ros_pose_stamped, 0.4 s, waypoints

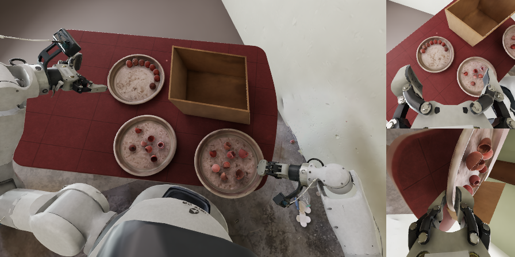R 366 -166 79, -14 76 -63, -12 62 77, 15. L 355 446 329, 73 -32 -61, -39 -92 1, 126. Camera 151 17 899, 29 14 -95, 44 -90 0
right_pose: {position: {x: 0.3660, y: -0.1656, z: 0.0789}, orientation: {x: 0.085, y: -0.900, z: -0.426, w: 0.035}}
right_gripper: {position: 0.0150}
left_pose: {position: {x: 0.3548, y: 0.4459, z: 0.3294}, orientation: {x: 0.879, y: -0.176, z: 0.434, w: 0.092}}
left_gripper: {position: 0.1262}

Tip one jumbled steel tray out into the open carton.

right_pose: {position: {x: 0.3665, y: -0.1638, z: 0.0839}, orientation: {x: 0.087, y: -0.898, z: -0.430, w: 0.034}}
right_gripper: {position: 0.0000}
